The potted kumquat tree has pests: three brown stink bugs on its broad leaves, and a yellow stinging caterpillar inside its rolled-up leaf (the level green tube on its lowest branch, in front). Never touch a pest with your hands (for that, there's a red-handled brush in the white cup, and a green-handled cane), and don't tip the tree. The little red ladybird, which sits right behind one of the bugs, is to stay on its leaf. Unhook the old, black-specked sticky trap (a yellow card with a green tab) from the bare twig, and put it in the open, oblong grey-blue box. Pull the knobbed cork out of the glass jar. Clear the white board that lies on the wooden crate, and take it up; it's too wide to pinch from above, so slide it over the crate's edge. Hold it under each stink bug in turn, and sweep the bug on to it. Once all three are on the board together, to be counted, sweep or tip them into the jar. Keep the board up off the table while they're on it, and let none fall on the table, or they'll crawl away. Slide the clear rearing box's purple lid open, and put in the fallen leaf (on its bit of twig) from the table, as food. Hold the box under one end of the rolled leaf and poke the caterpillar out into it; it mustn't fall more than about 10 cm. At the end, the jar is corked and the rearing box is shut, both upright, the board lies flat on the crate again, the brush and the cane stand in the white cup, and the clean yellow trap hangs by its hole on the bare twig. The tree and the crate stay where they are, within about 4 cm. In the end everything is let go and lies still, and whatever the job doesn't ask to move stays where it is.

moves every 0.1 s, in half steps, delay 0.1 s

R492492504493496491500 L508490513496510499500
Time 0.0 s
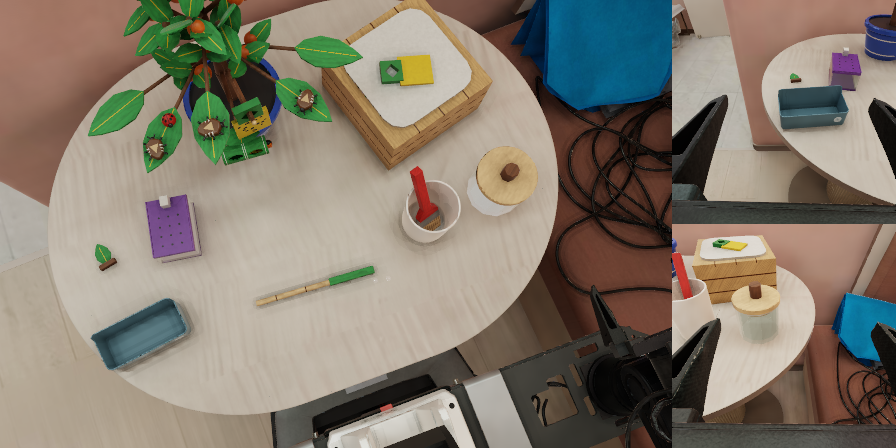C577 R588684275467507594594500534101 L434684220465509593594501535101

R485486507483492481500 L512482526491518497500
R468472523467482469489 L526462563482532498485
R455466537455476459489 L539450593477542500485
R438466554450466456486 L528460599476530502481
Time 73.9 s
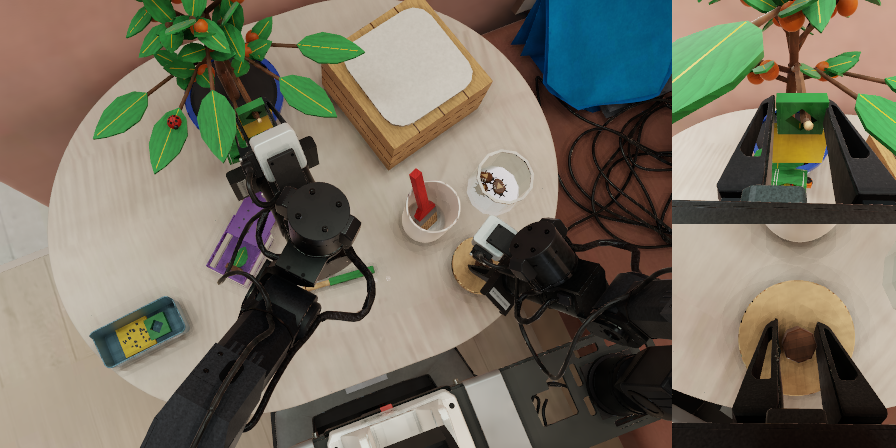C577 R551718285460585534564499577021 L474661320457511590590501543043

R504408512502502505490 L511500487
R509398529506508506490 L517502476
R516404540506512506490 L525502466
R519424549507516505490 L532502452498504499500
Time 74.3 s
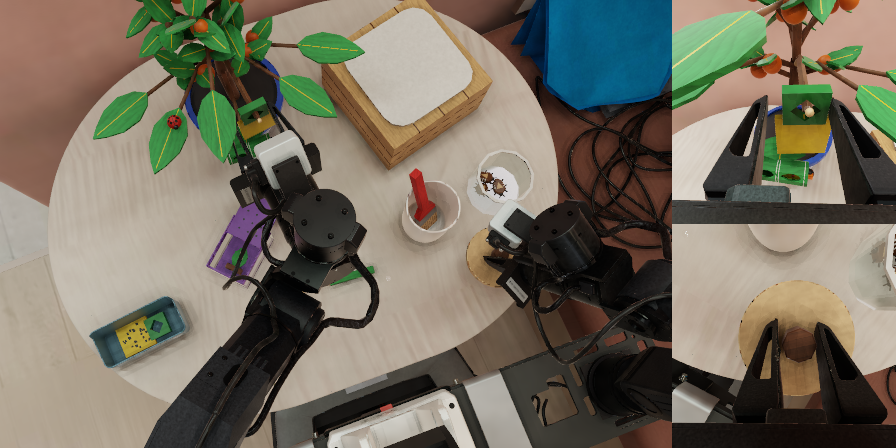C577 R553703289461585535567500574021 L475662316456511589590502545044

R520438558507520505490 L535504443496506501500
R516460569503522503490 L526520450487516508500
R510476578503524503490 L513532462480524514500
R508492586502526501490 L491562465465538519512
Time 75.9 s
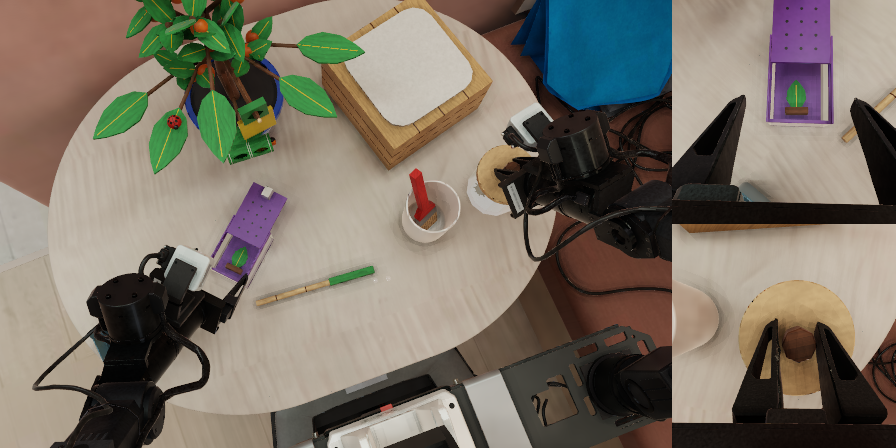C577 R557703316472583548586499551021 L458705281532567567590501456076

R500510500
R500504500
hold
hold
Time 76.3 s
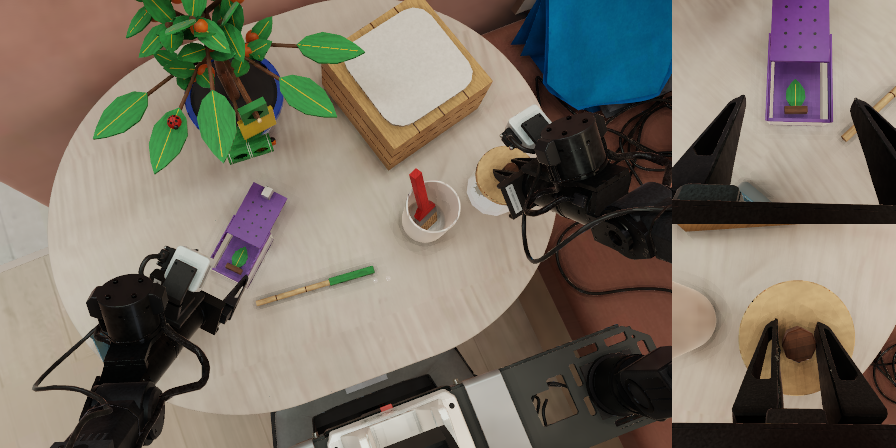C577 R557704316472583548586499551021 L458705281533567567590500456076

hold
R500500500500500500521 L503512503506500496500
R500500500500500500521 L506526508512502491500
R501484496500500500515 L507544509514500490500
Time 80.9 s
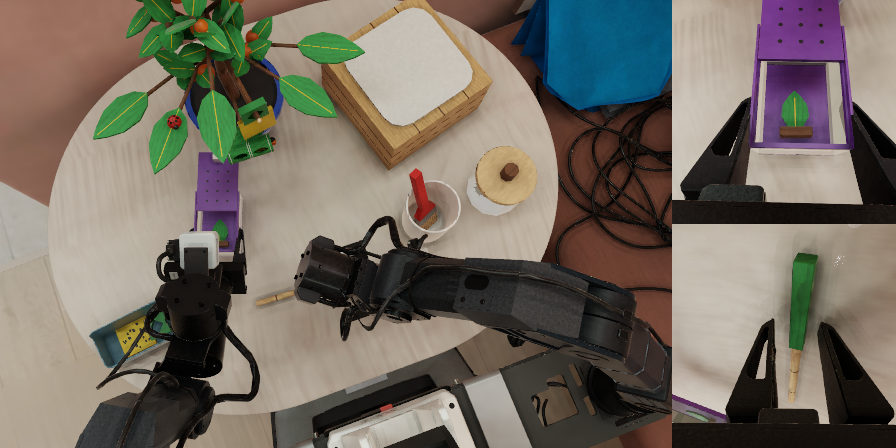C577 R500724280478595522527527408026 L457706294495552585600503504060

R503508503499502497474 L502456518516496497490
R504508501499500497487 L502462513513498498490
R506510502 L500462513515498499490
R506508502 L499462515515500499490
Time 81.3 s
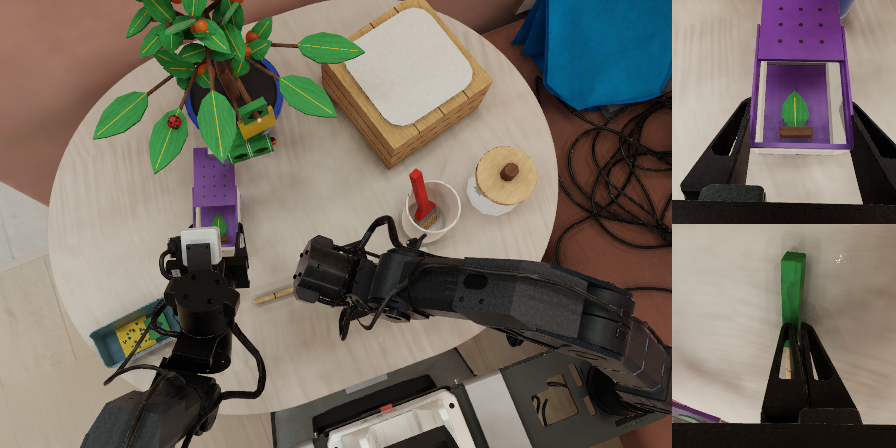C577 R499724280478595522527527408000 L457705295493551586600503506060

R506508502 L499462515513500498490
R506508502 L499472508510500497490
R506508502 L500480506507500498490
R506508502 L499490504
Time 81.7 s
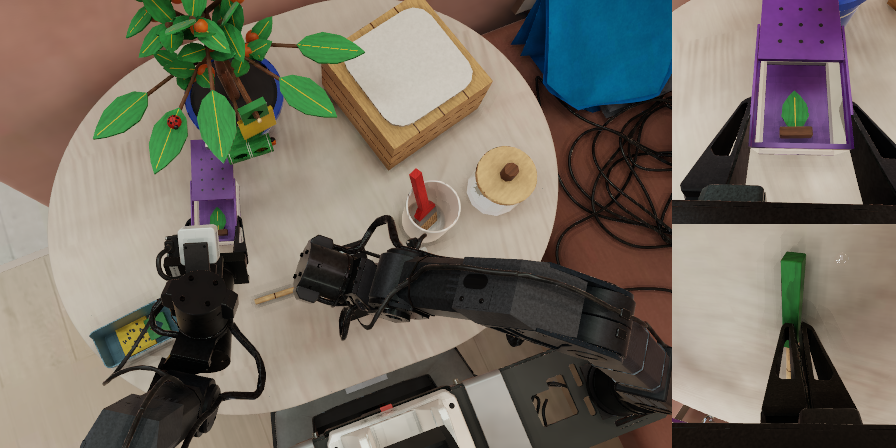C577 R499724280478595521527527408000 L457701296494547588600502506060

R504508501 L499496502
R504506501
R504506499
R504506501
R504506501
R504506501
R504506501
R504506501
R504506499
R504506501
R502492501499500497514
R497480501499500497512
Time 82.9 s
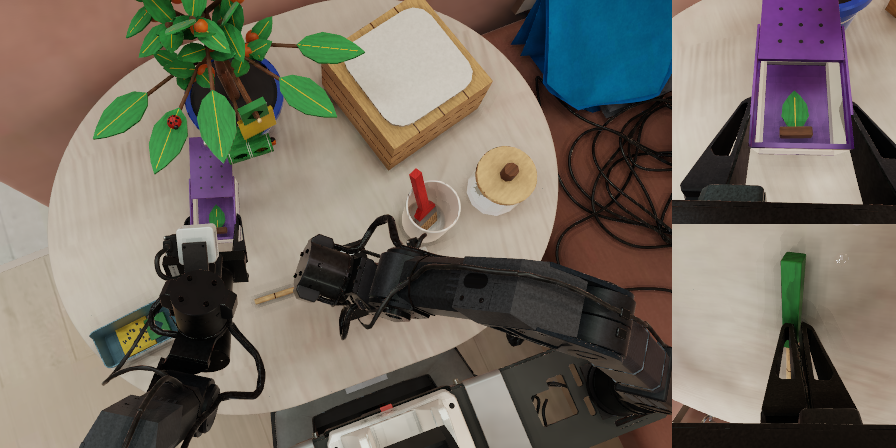C577 R500724280478595521527526407003 L457700297494546589600502506060

R490478503488500492524
R478476503479498488516
R476492508480498491511
R480508508486500493500
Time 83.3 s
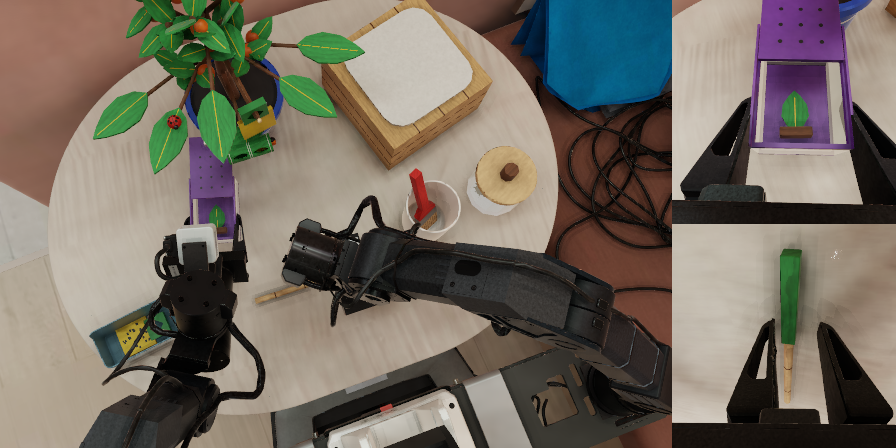C577 R498722281487599509529513405027 L457700297494546589600502506060

R489518500493500495500
R490522499
R492508497
R492498497
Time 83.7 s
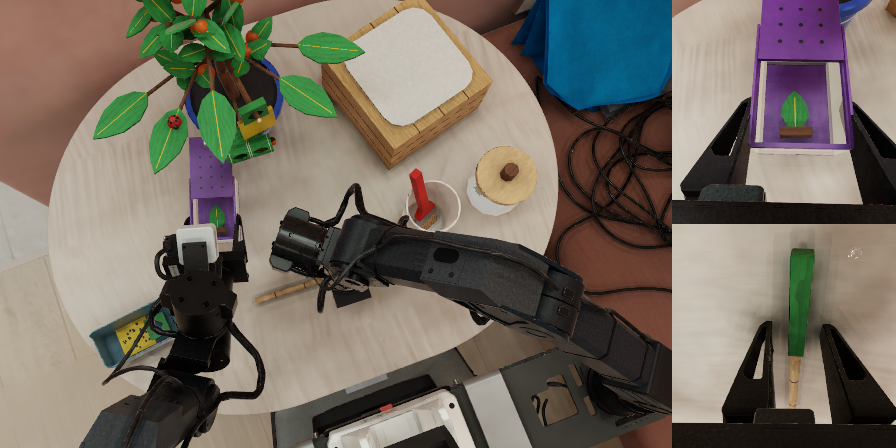C577 R498726282490599506529509405028 L457700297494546589600502506060

R492500497501498503471
R492502497501498503471
R494500498501500503484
R497500497499500502489
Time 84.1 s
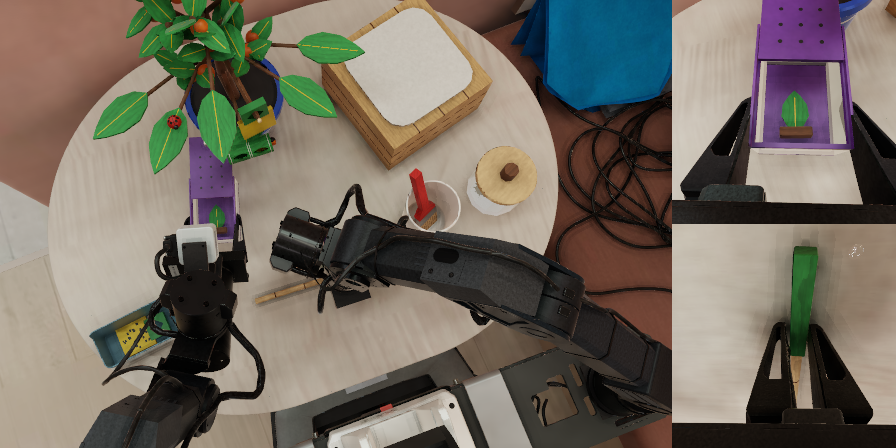C577 R498726282489599506529509405011 L457700297494546589600502506060

R497500497500498500489
R496500499502498501489
R497500497
R496500499
hold
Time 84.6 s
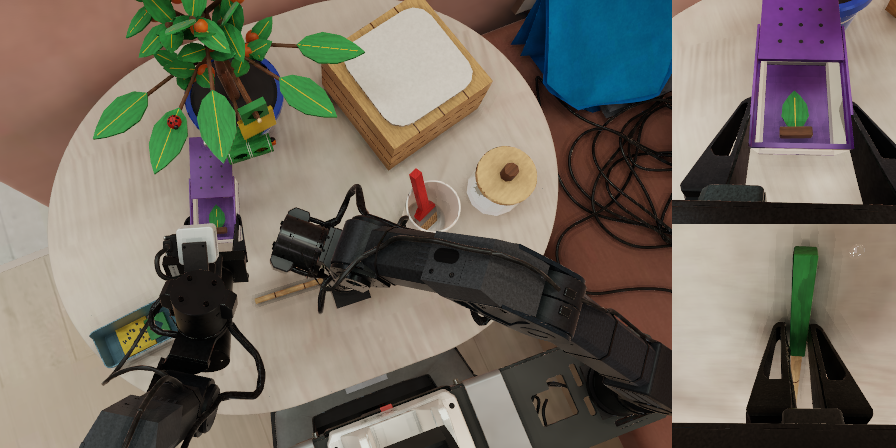C577 R498726282489599506530509405011 L457700297494546589600502506060

R500482500512500502490
R502466501523500502490
R515422499538494505490
R524382504552490510490
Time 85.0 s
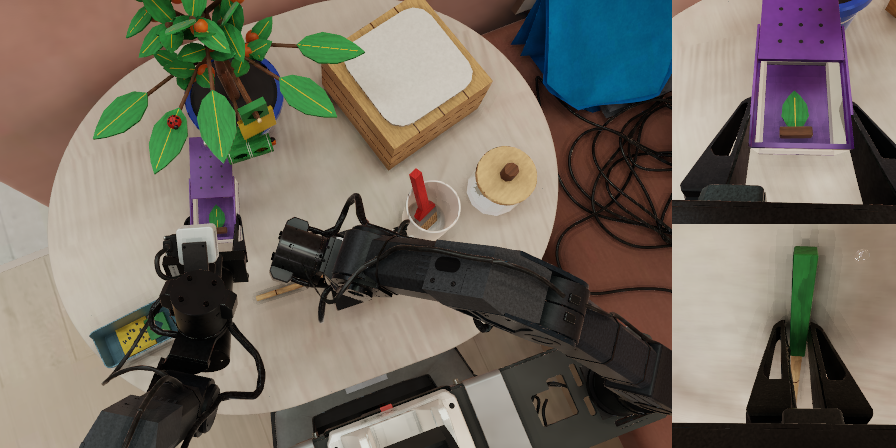C577 R499723283491597522531524408011 L457700297494546589600502506060

R536356517550484516490
R546352531545480516490
R561366554539484516490 L501494509502490501490
R569380567534484517490 L504486518502482501490
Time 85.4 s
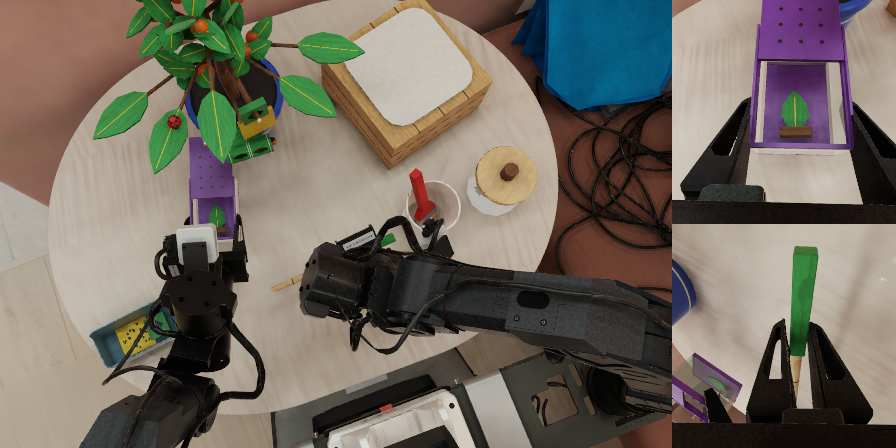C577 R507699289479584550541554427011 L456700297491545589600502510060

R567404581532490518490 L513484530503478499490
R559420585532496518490 L516486538503474499490
R542444590530502517490 L515490535502480501490
R531460592527504518490 L515496529502488501490
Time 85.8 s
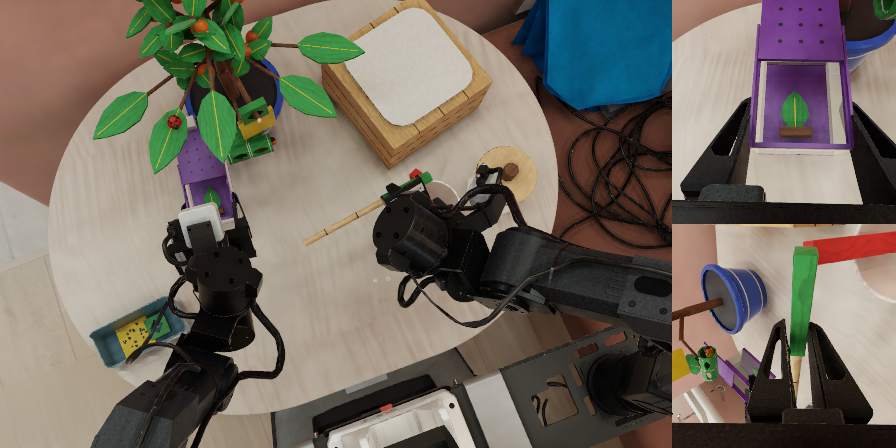C577 R516685307468568566539573444011 L457696303476543587596501526060

R511478600528508523490 L510498525500488500490
R498490606528514527490 L510502525500488500490
R485502590525514526490 L510502525500490500490
R480512574520512522490 L510504525500490500490
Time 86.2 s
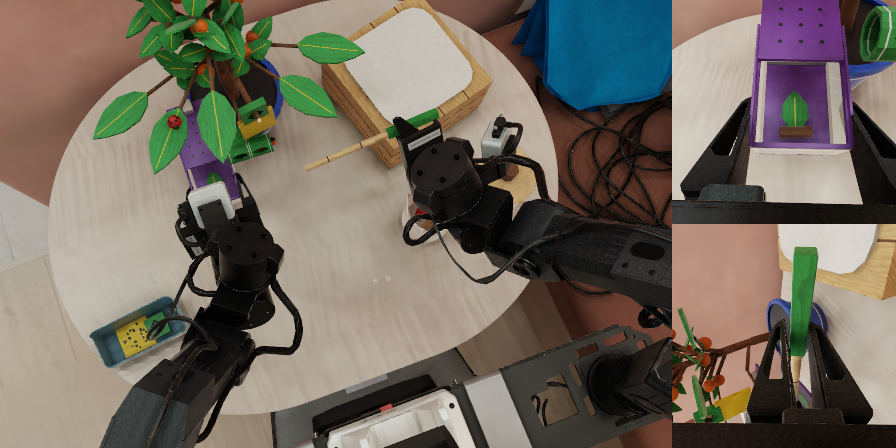C577 R516682327463547580521588458011 L458695308468542585594500535060

R480508539510506514490 L510504520500492500490
R482504515504504506490 L510504519500494500490
R483494500 L507506509
R480488495 L505506504
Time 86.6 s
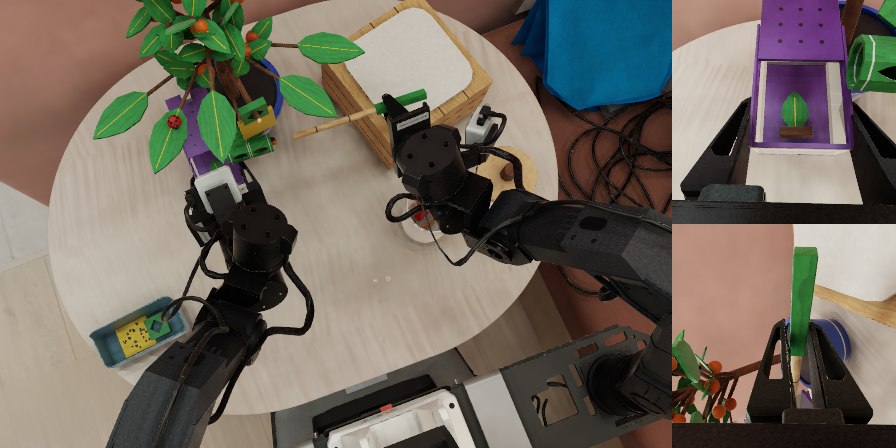C577 R513685332465541584515591461011 L459694312464541584592500539060

R486488493 L503506499
R493488495 L503506499
R497488497 L503506499
R499488497 L503506499
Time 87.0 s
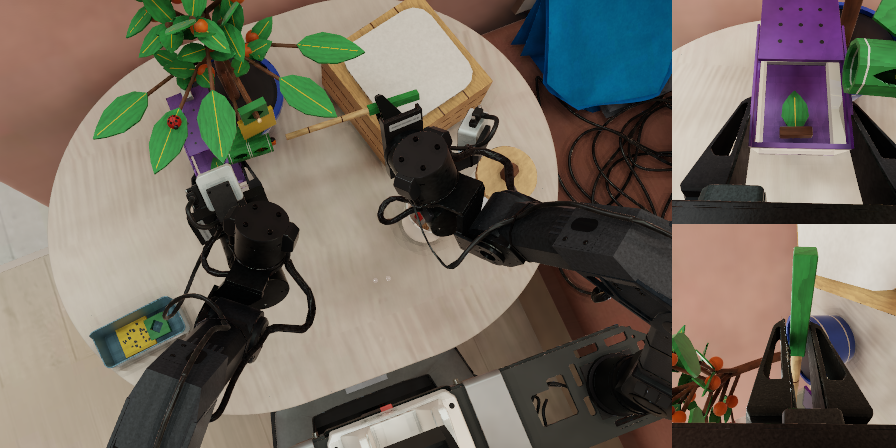C577 R511685332464541584515591462011 L459694312464542584592500539060

R499488497 L503504499
R499490497
R498492499
R500494500
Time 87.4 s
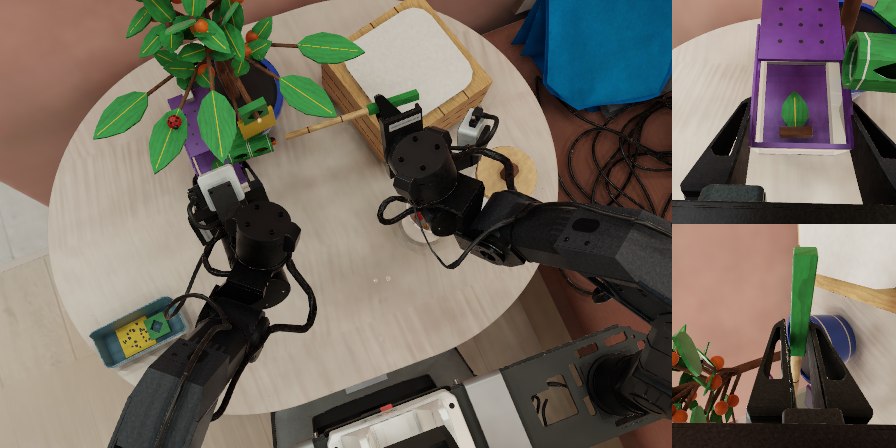C577 R511684332464541584514591462011 L460695312464542584592500539060

hold
hold
hold
hold
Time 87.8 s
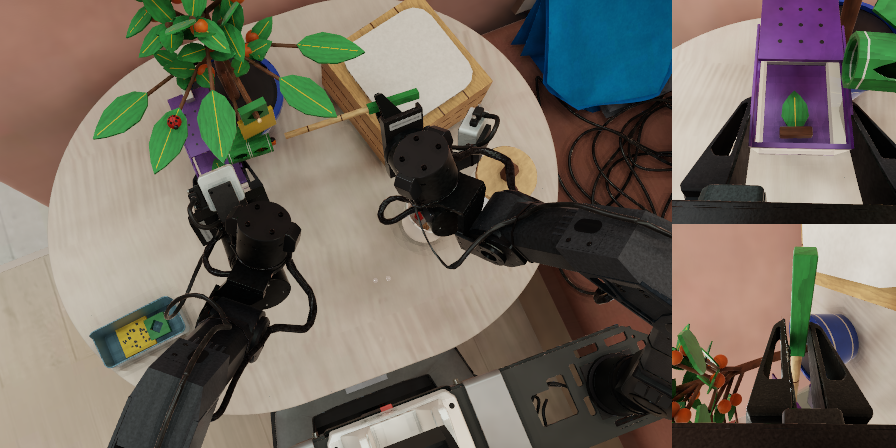C577 R511684332464540584514591462011 L460695312464542583592500539060

R498500499
R494500498501500503490
R491500497
R487502495
R487502495
R485502495502500501490
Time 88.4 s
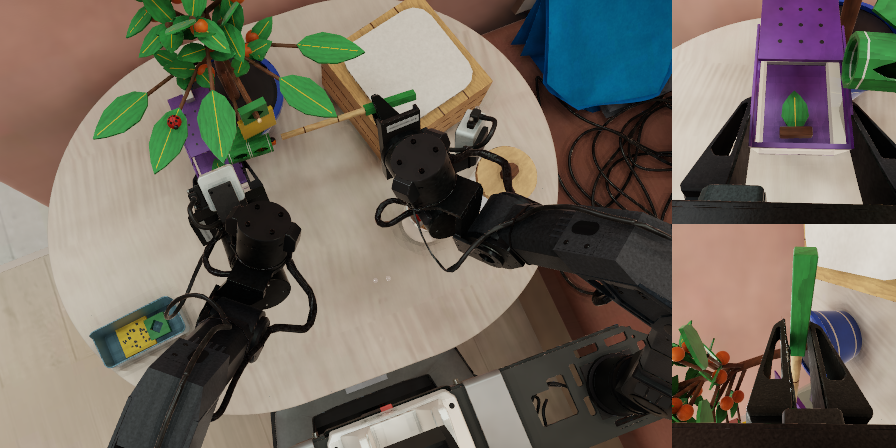C577 R509683331463539584513592463011 L460695312464542583592500539060

R484502496
R482504496
R482502496
R483502494
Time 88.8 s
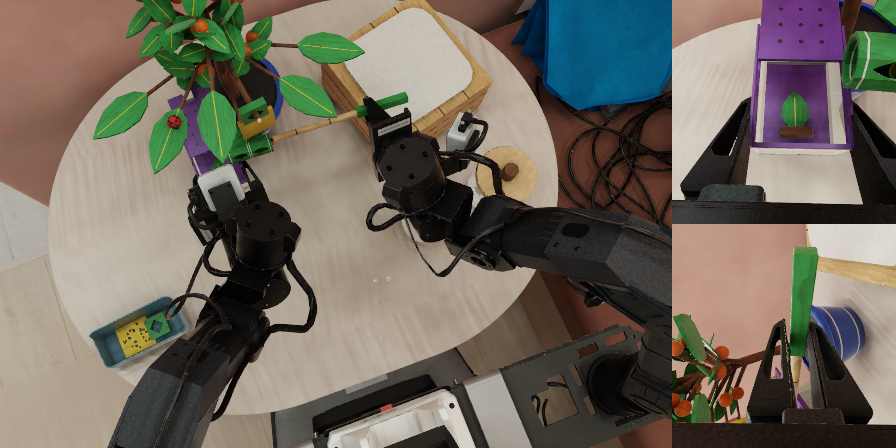C577 R506683330463538585512592464011 L460695312464542583592500539060

R485502495
R487504495
R492504499
R496504499
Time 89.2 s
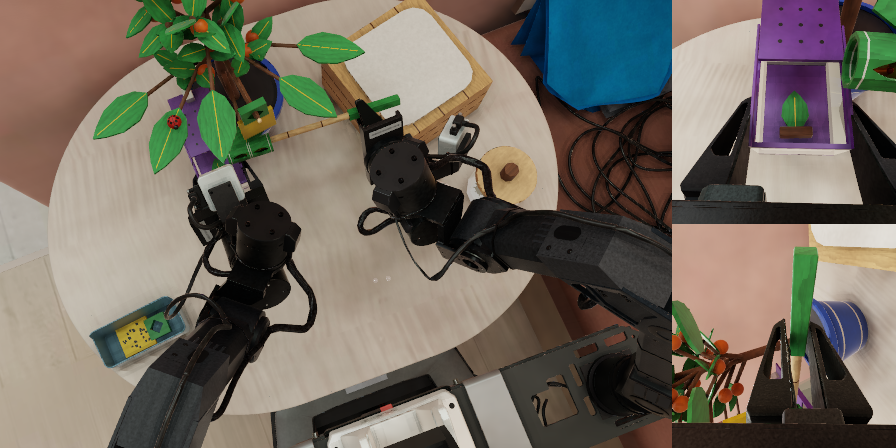C577 R504683329463538585512592464011 L460695312464542583592500539060

hold
hold
R494502498
R491502497
R484502496
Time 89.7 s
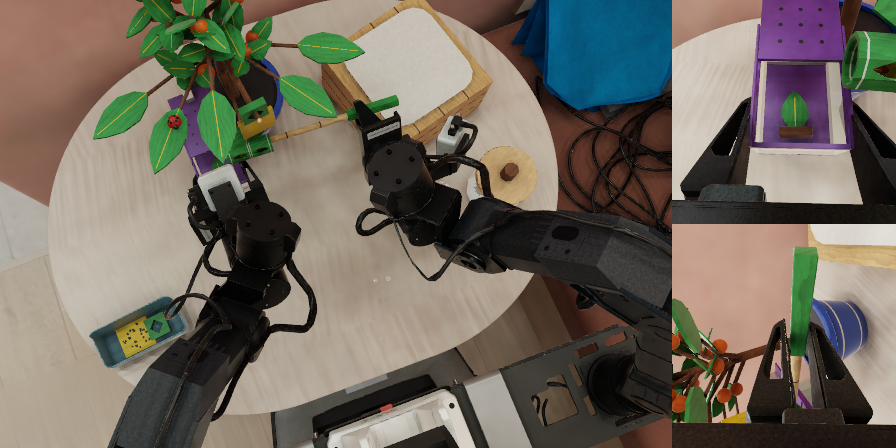C577 R504683329463538585512592464011 L460695312464542583592500539060

R480504495
R479504493
R479504493
R479502493
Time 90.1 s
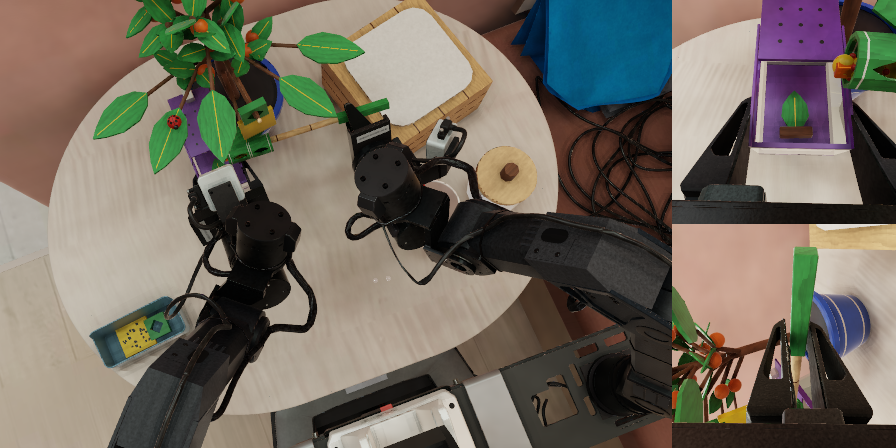C577 R500683328463538585512592463011 L460695312464542583592500539060

R479502494
R479502494
R479504493
R483504494
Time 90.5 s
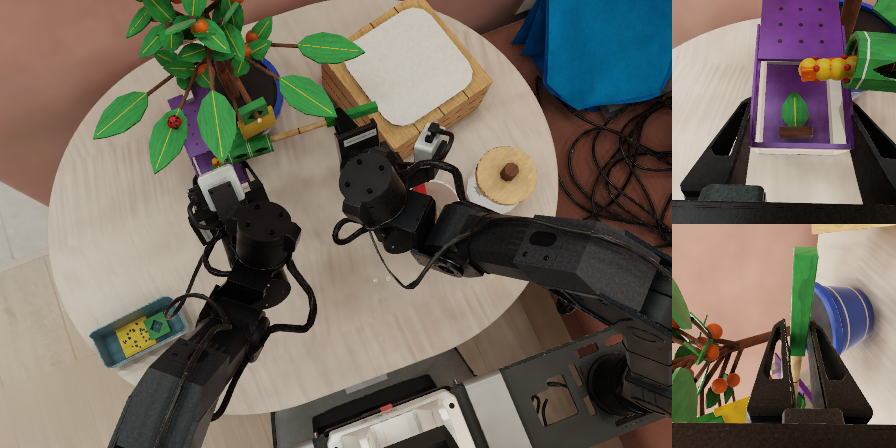C577 R497683327463538585512592464011 L460695312464542583592500539060

R485504495
R492502499
R496502499
hold
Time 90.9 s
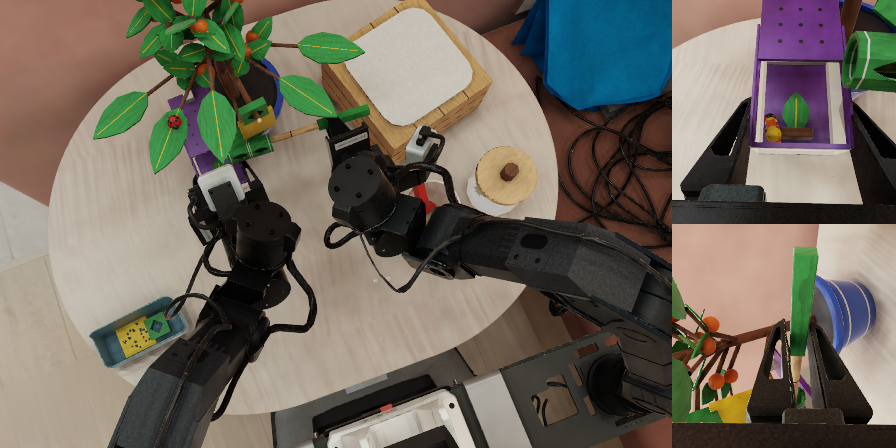C577 R495683326463538585512592464011 L460695312464542583592500539060

hold
hold
hold
hold
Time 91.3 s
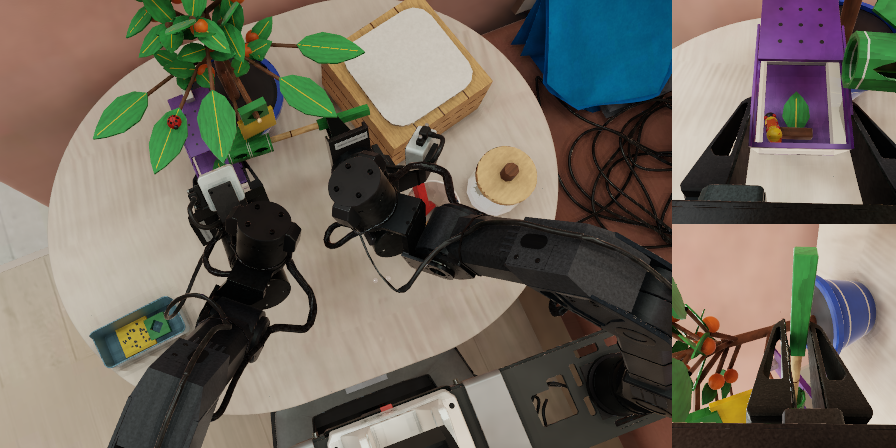C577 R495683326463538585512592464011 L460695312464542583592500539060

R511500504 L502502484498506499490
R524500509 L501502467494514500490
R540498514 L499504444490530499490
R552494521 L495502432490540499490
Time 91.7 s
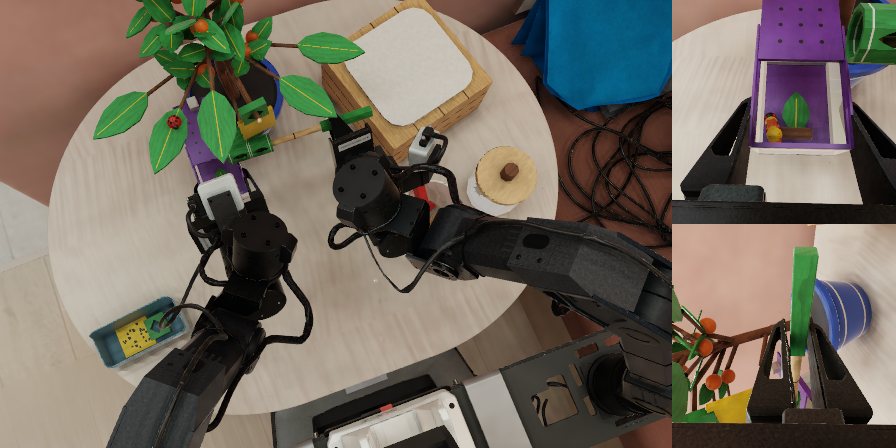C577 R498684327462539584513592463011 L462696307475546586596501527060

R554492521 L481506429489546500490
R554492521 L475514434489554500490
R551492518 L472512443490556499490
R548492515500498500490 L470508449491554501490
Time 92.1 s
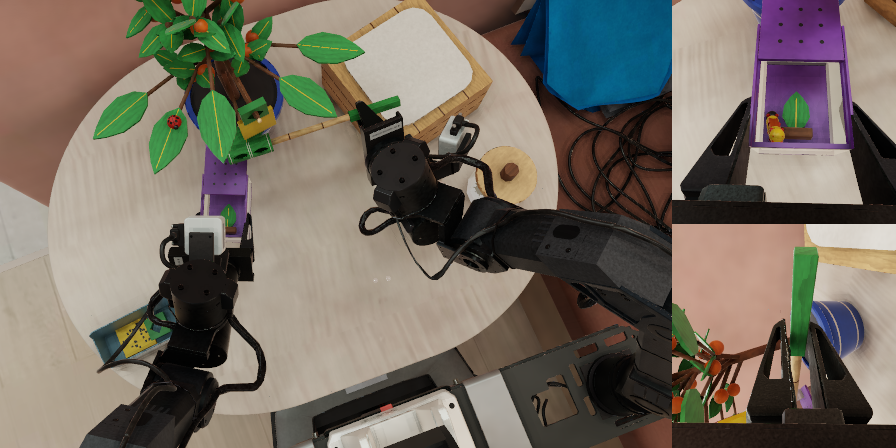C577 R507684330463539584513592463011 L460699294511553584599501487060

R532488499500490494490 L472498458494552500490
R522480487501484490490 L475492463494554500490
R503480473500480487490 L476480477498554499490
R496486471498480487490 L478470486501554498490
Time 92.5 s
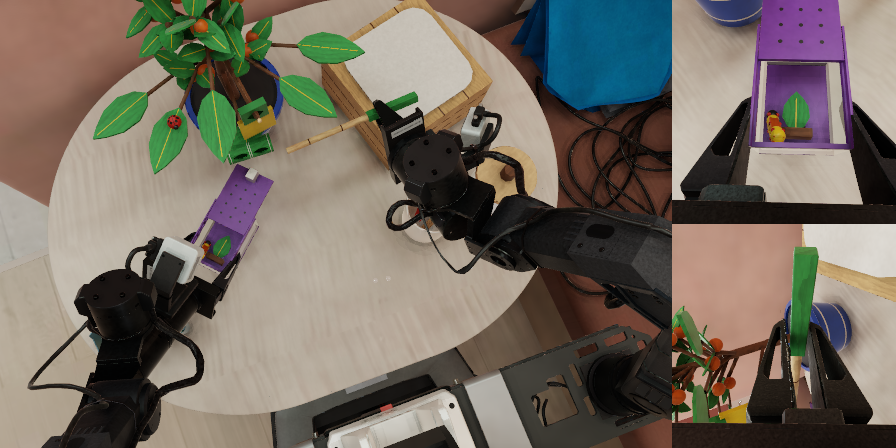C577 R511682328457542580523591465011 L457698286544557570585500447060

R485494471500480489490 L482470491501550498490
R479496471501482492490 L483474494499544497490
R478500473500486494490 L487482495499536497490
R479502475500488494490 L488484498499528497490
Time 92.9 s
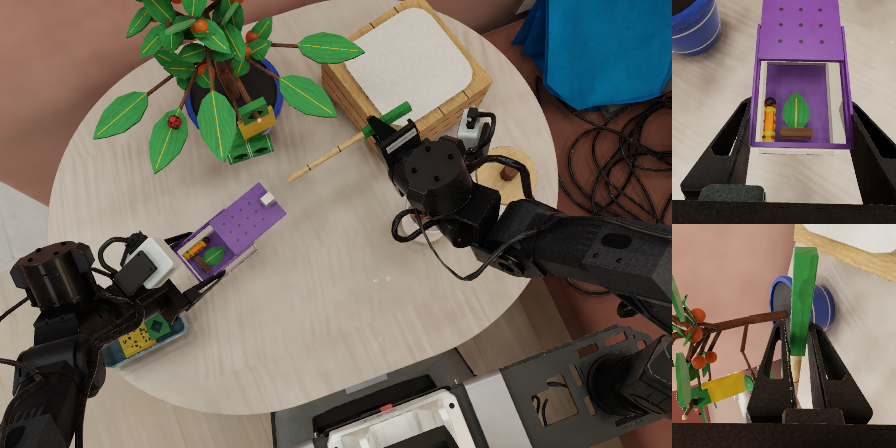C577 R508683322451546574534588467011 L455693283565556551562501421060

R488498487499492496490 L494492500499514497490
R495498496 L497494501
hold
hold
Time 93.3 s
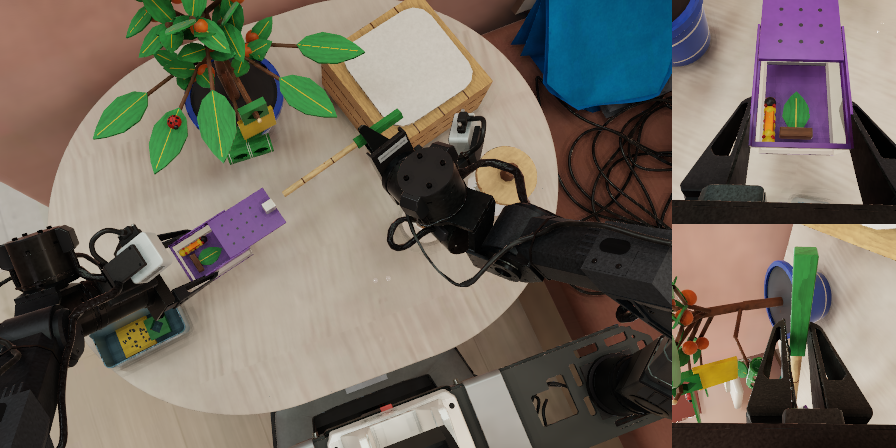C577 R506683320450547572536587468011 L455693284568557547557501418060

hold
hold
hold
hold
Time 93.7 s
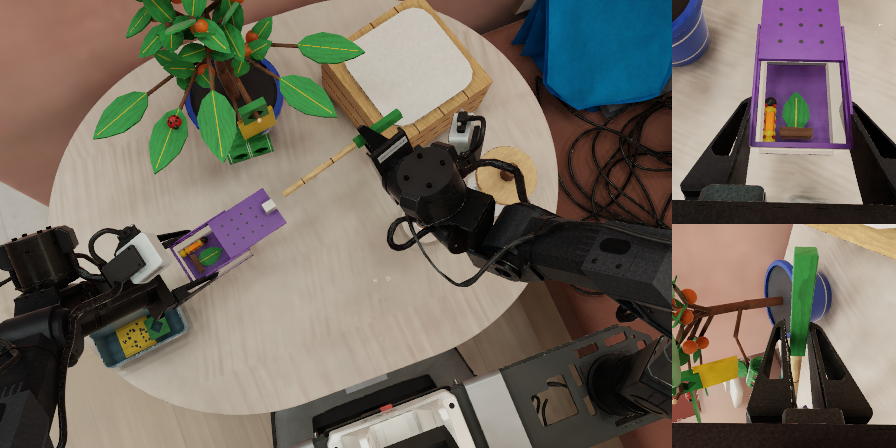C577 R506683320449547572537587468011 L455692283568556547556500417060

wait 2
R492504493
R484508486499500502490
R473506480
R468504478
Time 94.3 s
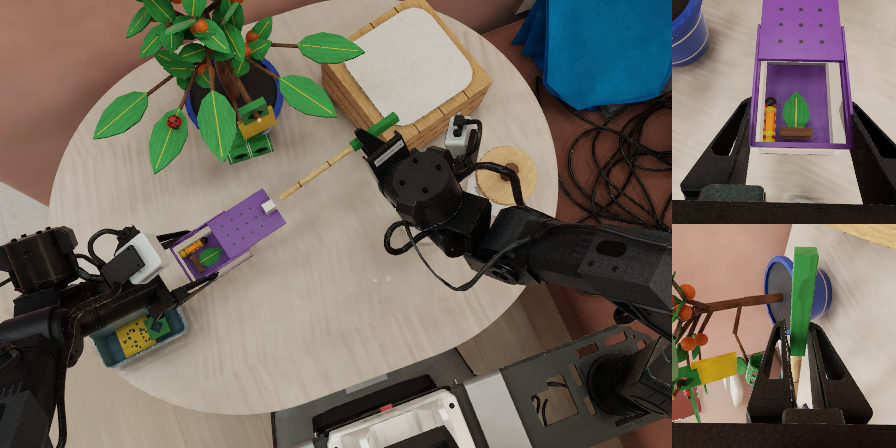C577 R504683318449547572536588468011 L455692283569556547556500417060

R463502474
R461502471
R460502471
R460502471
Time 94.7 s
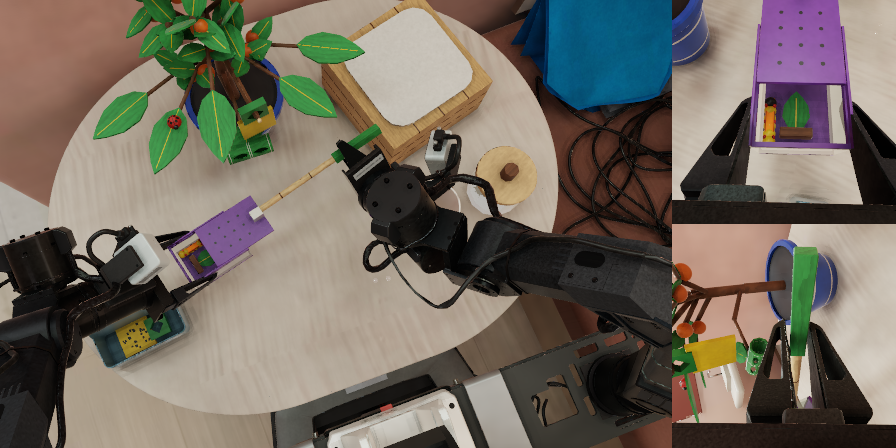C577 R498683314450547573536588468011 L454692283568556547557500418060

R463502474
R468504478
R474504482
R478502484
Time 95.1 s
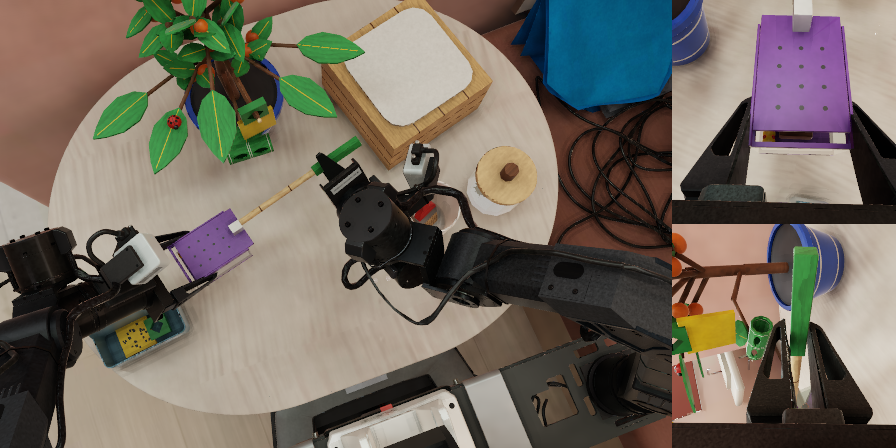C577 R492683311449547572536588468011 L454692283568556547557500418060

R497502497
R513504507
R522502514
R529500519
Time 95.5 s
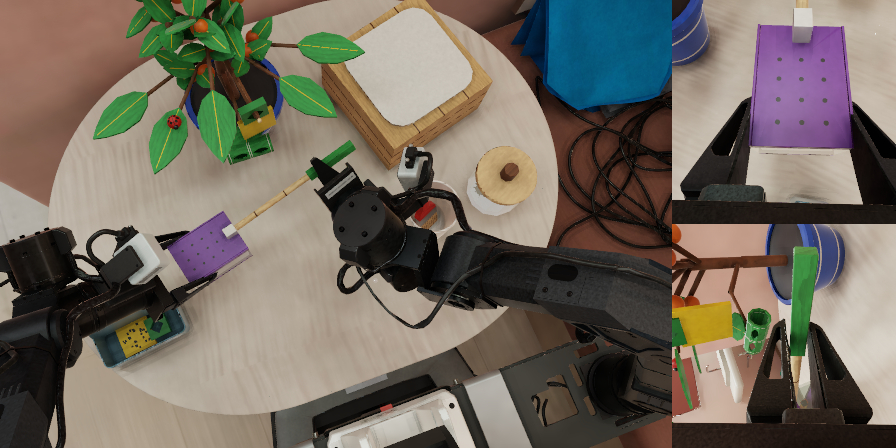C577 R492684310448548571537587468011 L454692283568556547557500418060

R521496514
R509496505
hold
hold
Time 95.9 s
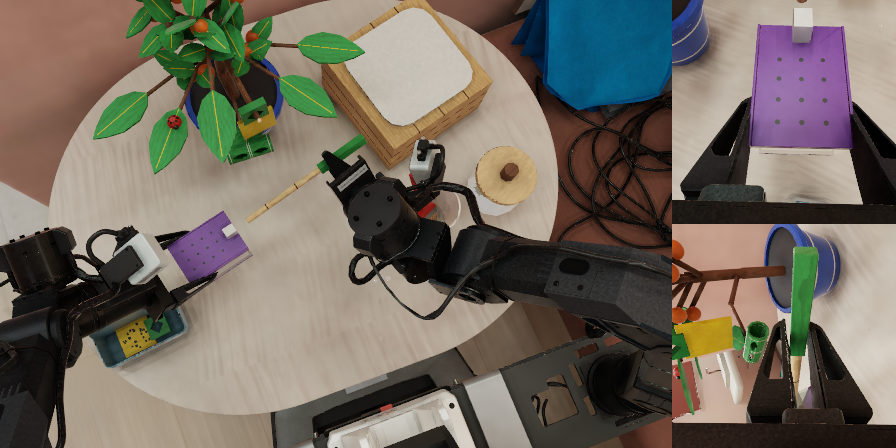C577 R495683312449547572536588468011 L454692283568556547557500418060

hold
R507496498502490494490 L499516504
R511494498505480487490 L500534506
R527482495515458476490 L499568508498504499490
R539474491525438466490 L501594509496506499490
R554456492536432470490 L499596508494504498490
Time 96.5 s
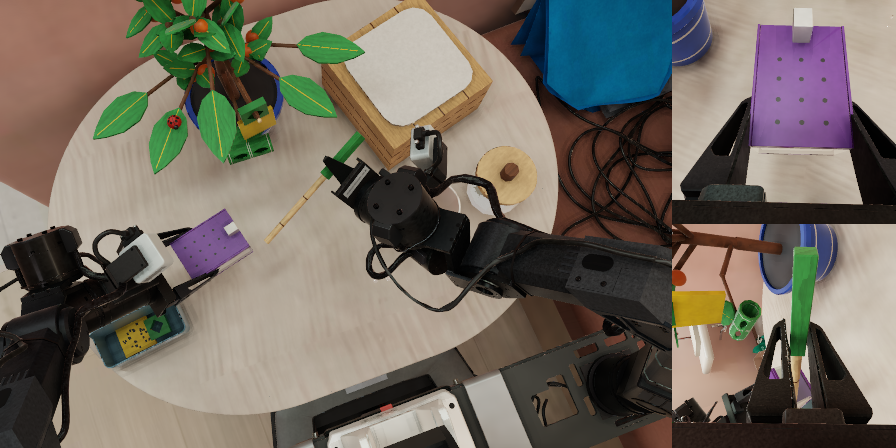C577 R498681310436551558558581494011 L454701286569555547555502417060

R558442491545428476490 L500586506
R564438489554430481490 L499564502
R565438489560434487490 L500548500
R565448485565438491490 L501536498
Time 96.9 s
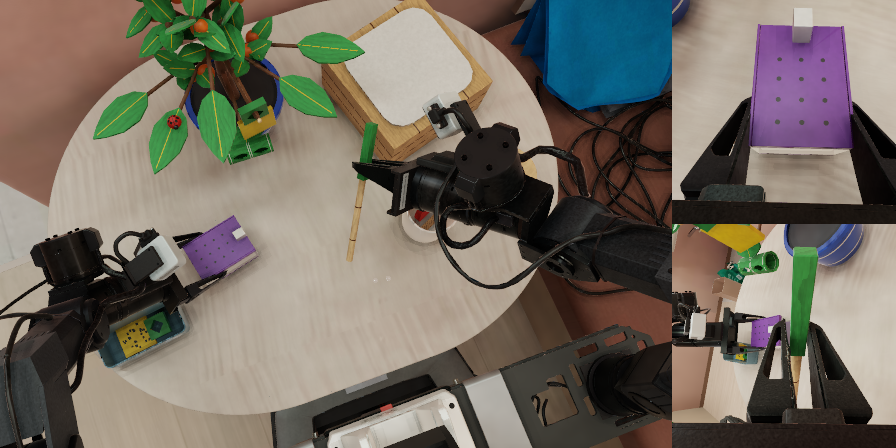C577 R508670306417544534556561557010 L454715287570555546554500416060

R565458485568440493490 L501532498
R561476484570444495490 L501520496
R556490486567450496490 L501510496
R542510490553464495490 L499506496498502499521
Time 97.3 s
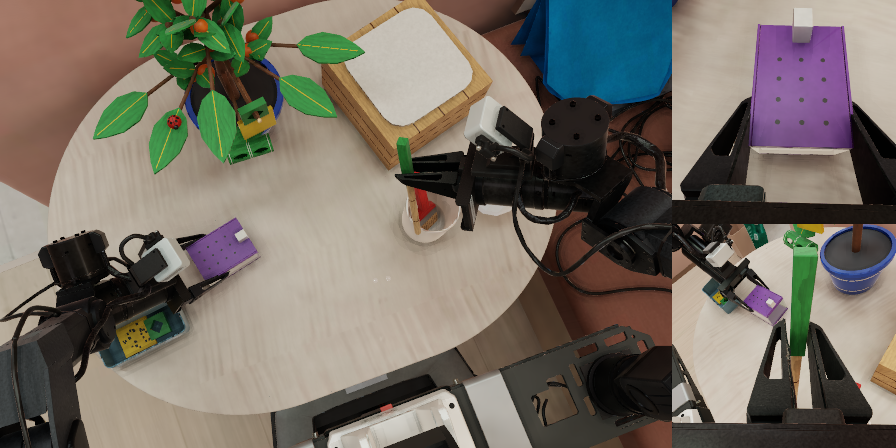C577 R519664301407534515521516596010 L454718287570555546554501416060

R532520494537476496490 L499506496498502499521
R522550493520486499490 L494494494498500499515
R515572495504496499490 L488482492
R509594493 L474450484
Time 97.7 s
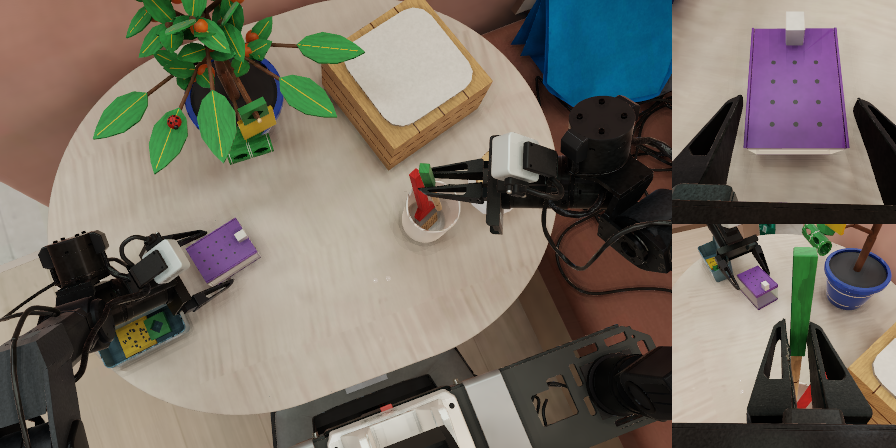C577 R523671300406532510510497599010 L454716286571555544553500415080

R509600493 L461424478
R509592493497502497490 L456416467
R509584493 L457422459
R506564494 L469446463
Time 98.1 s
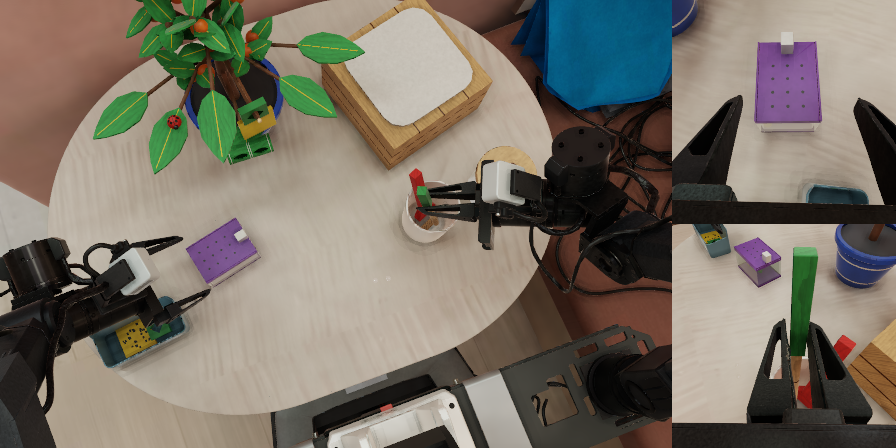C577 R525687299406532510510497599010 L447702279571555544552501415080

R504550495 L478466473
R503528499 L488486485
R500514500 L493498495
R500506500
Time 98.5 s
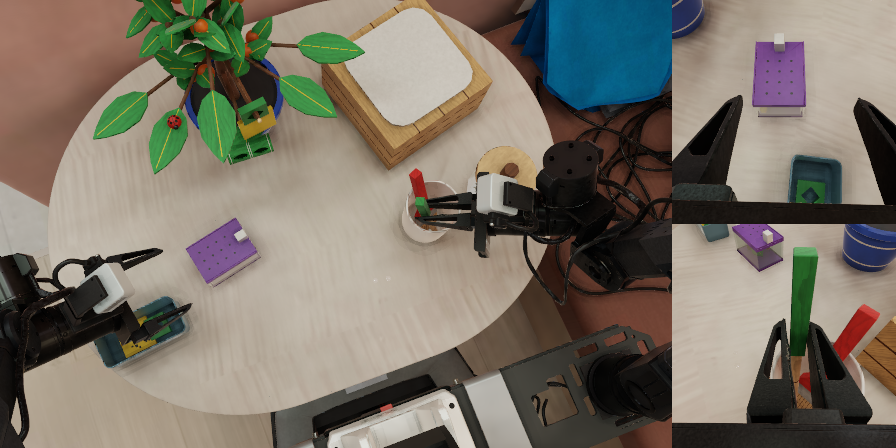C577 R525693298406533510510498599010 L444697276571555545553501415080

R500502500
R500504500
hold
R502502501500500500524
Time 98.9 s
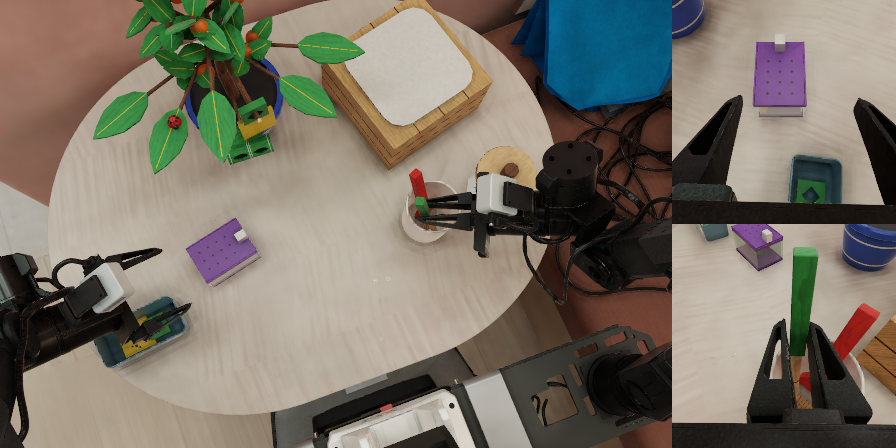C577 R525693298406533510510498599010 L444697276571555545553501415080

R500500500500500500524
R515490499500500500518
R530480498
R554458498502500501505
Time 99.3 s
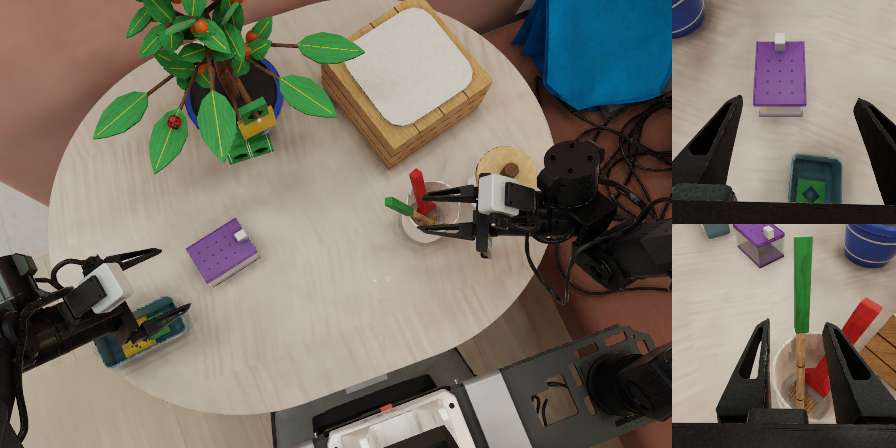C577 R528693297406534509510499600033 L444697276571555545553501415080

R570444495502502501505
R580436501504504501522
R584438503504502501520
R576446506504504501523
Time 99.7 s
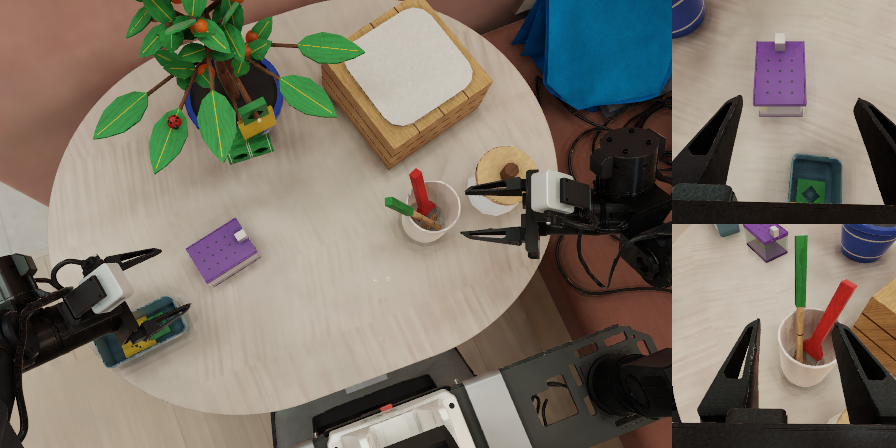C577 R543683296406534507508499600055 L444697276571555545553500415080

R569450508502506501514
R554462504500504500508
R543468505
R522482504
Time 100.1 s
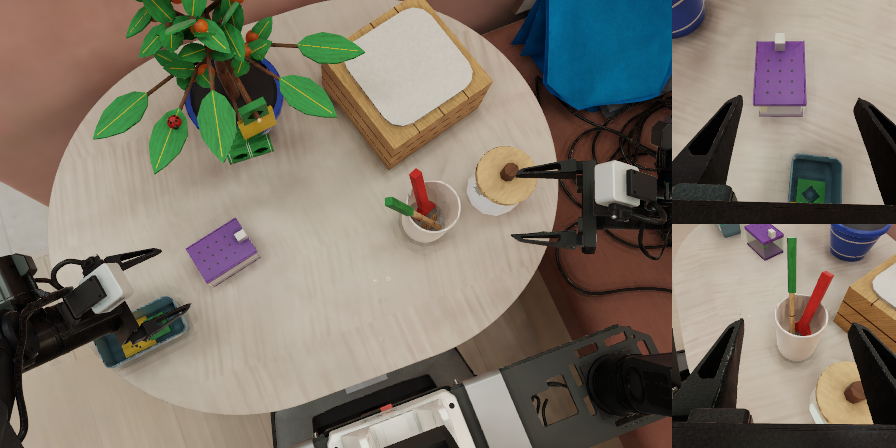C577 R554676296406534509509498600069 L444697276571555545553500415080

R509492505
hold
hold
hold
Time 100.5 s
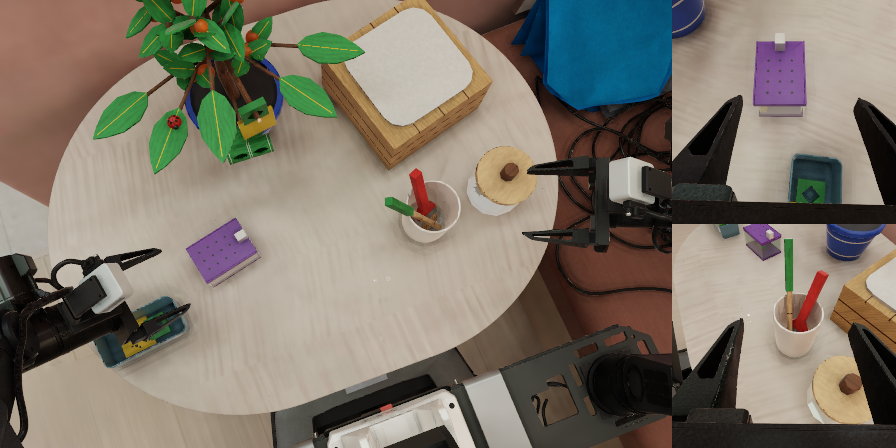C577 R555675296407534510510498599069 L444697276571555545553500415080

hold
hold
hold
hold
